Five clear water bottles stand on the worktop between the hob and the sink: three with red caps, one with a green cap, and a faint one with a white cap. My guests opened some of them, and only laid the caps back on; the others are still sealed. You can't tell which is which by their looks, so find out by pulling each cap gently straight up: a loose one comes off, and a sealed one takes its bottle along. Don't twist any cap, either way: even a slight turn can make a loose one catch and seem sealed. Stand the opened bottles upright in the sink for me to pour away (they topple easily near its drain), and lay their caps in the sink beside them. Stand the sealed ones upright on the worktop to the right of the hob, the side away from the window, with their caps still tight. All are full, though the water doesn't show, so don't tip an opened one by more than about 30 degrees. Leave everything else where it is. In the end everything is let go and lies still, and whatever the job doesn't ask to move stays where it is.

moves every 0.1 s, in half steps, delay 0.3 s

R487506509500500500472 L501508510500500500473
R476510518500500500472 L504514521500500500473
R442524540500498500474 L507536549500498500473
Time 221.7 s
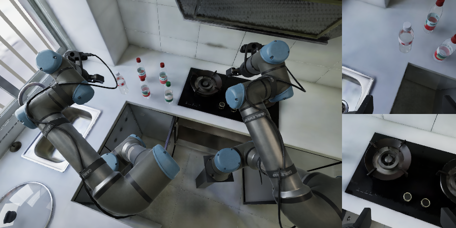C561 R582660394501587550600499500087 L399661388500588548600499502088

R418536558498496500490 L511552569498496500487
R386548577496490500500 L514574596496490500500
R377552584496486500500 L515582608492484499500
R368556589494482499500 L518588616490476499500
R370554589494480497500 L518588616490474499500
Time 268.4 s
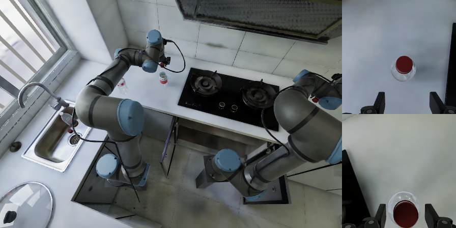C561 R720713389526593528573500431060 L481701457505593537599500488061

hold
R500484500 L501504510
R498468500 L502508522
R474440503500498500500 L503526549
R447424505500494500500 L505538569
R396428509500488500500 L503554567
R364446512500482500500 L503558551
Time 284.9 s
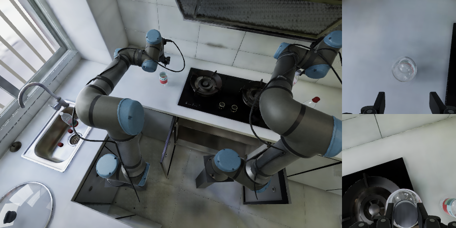C561 R694687419523593529579500438033 L480702457505593537599500488060

R636556484500510500490
R594592488
R563606494
R524600498
R510580499
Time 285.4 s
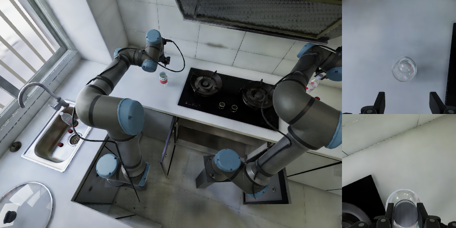C561 R726696415526593527572500431033 L480702457505593537599500488060

R502548500
R500534500
R502514500
R500508500
R502502500500500500528
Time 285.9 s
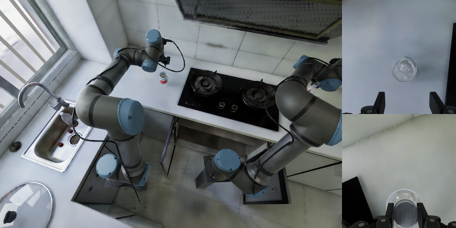C561 R728712415525593527573500431033 L480702457505593537599500488060

R502502500500500500528
R502500500500500500528
R502500500500500500519
R502500500500500500506
hold
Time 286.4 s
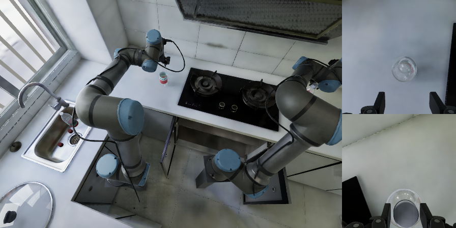C561 R728713415525593527573500431057 L480702457505593537599500488060

hold
R500484500 L503504510
R500466500 L504510521
R491420489 L507528549
R482386480 L507544567
R458378455 L507558565
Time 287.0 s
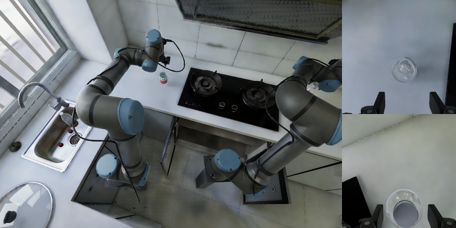C561 R728710415525593527572500431060 L481703460505593537599500488060

R442396440 L505562547
R444432440 L504548524
R458458455 L503534514
R480484480 L502514504500500500460
R491492491 L500508502500500500460
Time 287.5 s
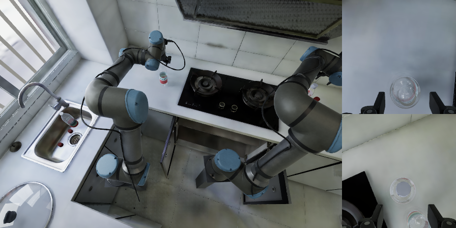C561 R720689405525593527572500431060 L482714470505593537599500488060

L500504498500500500460
L500504498500500500460
L500504498500500500470
L500502498500500500472
L500492498498500500472
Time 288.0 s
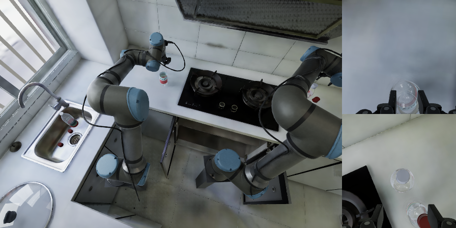C561 R717688403525593527572500431060 L482715471505593537599500488029

L500482496498500500472
L500464496
L500448500
L500446502
L500456500
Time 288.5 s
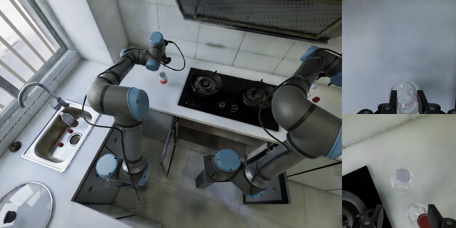C561 R717688403525593527572500431060 L482714471505593536599500488029

L500474498
L500482500
L500492500
L500492500
L500494498
